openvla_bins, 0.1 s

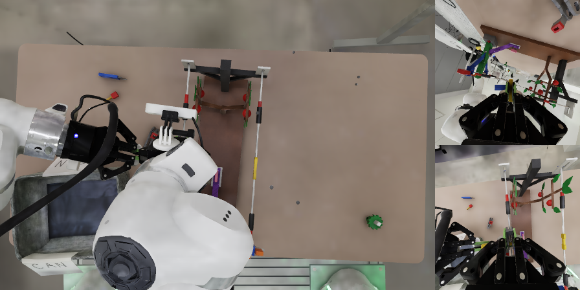R -74 -3 611, 6 -37 93, 100 6 -4, 18. L -155 27 639, 85 24 47, 9 -95 31, 11. Camera 852, -2 -2 -100

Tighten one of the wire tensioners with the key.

128 128 128 128 128 128 0 128 128 127 142 129 128 0
